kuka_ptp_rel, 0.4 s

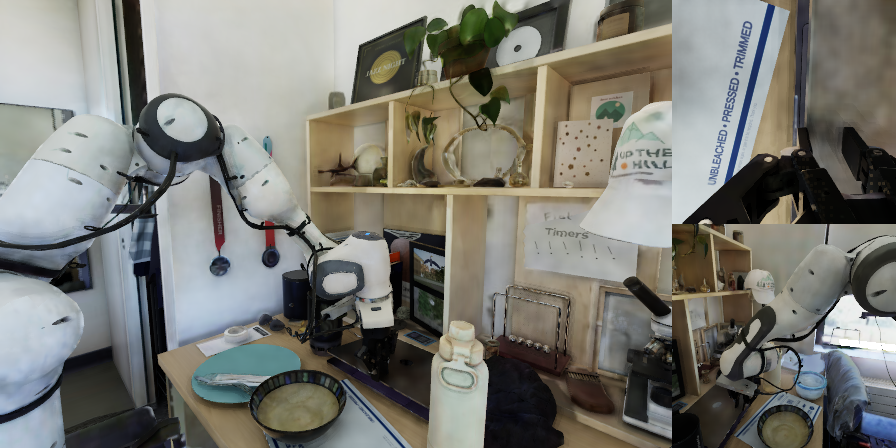R joints 25 34 -32 -116 38 150 52, 625 -76 52, 15 3 -99, 99 5 15, 30. Camera 70 -559 502, 65 75 -13, 75 -66 -1

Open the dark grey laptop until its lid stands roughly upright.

PTP_REL {A1 0.70, A2 -1.39, A3 -1.07, A4 0.40, A5 -1.87, A6 -1.27, A7 1.14}
GRIP(30.2)
